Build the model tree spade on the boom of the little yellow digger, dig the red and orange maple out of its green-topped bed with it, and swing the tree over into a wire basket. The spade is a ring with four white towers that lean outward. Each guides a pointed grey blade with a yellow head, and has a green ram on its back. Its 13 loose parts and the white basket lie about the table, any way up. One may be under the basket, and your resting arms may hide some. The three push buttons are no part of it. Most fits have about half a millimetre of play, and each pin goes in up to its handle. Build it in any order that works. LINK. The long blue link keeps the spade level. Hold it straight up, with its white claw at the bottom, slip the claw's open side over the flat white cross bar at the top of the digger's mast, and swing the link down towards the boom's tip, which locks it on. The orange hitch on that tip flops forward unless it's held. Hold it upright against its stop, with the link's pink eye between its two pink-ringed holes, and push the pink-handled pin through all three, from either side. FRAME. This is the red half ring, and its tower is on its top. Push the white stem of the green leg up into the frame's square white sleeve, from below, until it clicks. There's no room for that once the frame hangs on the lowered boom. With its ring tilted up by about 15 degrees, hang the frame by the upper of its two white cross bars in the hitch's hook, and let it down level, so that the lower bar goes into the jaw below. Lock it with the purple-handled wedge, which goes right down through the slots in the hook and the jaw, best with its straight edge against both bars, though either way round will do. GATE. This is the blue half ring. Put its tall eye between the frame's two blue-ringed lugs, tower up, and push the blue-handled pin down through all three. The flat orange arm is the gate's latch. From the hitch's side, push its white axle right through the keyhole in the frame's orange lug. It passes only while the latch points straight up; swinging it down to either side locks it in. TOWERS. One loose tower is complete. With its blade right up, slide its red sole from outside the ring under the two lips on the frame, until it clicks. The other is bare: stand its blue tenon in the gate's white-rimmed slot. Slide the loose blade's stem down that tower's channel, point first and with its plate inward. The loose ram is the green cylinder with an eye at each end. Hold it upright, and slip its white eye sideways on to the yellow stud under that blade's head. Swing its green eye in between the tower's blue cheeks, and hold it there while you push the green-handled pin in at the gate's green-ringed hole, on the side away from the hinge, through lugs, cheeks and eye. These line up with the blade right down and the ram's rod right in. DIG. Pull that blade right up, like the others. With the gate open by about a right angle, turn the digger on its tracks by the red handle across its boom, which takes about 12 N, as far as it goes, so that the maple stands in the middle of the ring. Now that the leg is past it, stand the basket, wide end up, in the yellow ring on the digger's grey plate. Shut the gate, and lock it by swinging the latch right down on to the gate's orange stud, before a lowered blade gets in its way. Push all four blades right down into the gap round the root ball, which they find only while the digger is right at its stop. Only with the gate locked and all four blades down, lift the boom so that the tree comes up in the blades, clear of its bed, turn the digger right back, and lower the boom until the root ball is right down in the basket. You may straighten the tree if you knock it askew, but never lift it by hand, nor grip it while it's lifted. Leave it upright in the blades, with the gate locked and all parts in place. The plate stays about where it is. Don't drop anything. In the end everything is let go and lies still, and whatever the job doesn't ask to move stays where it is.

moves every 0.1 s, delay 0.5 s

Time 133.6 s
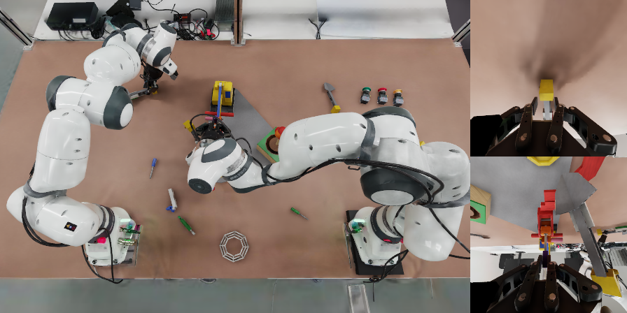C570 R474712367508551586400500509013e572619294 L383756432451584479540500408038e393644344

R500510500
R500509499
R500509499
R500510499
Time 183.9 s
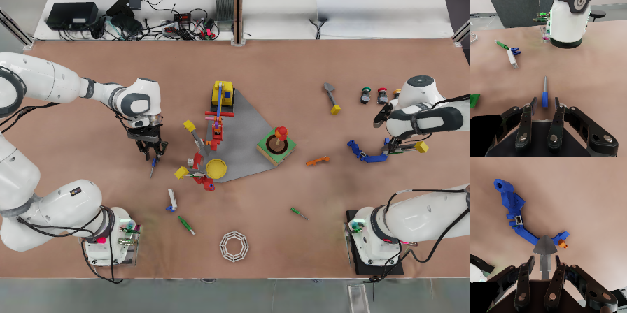C570 R666743347528592474568500573049e634592288 L400759340488575435401499517040e345619331

R500500496 L502502496
R499499498 L500501497
R498498500 L499500498
R498498501
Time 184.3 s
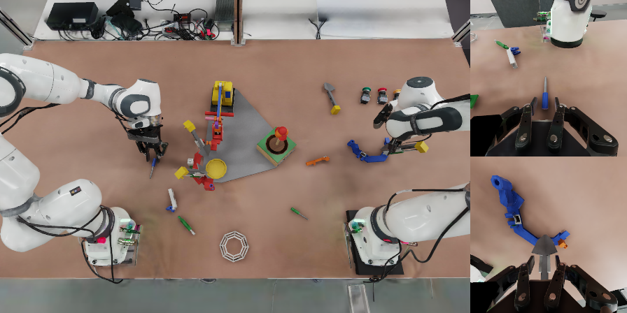C570 R667744346529592474567500574049e633592289 L400760340489575434401500517040e344620332

R498497501
R498497500
R498497500
R498498500
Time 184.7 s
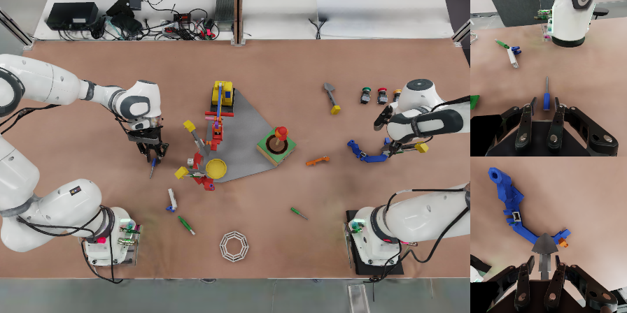C570 R667745345530592474567499574049e634592289 L401760339490575435401500516040e343620332

R498498500
R499499499
hold
hold
hold
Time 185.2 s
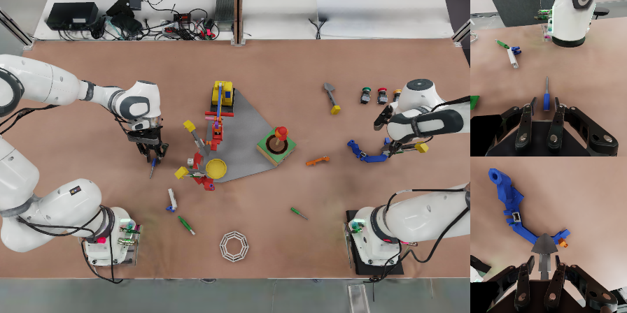C570 R667744346529592475567499574049e634592288 L401760339490575435401501516040e343620332

hold
hold
hold
hold
